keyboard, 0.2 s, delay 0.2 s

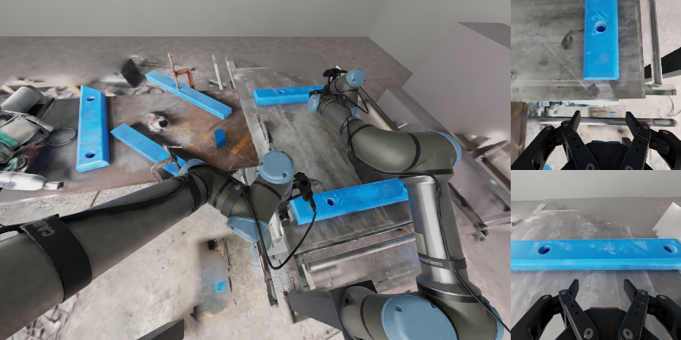R 421 620 944, -16 74 65, 97 0 24, 88. L 146 610 235, 25 97 6, 24 0 -97, 88. Camera 705, 8 84 54, 100 -9 0

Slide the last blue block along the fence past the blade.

R> d17 r14 s35 k3 l1 L> x1
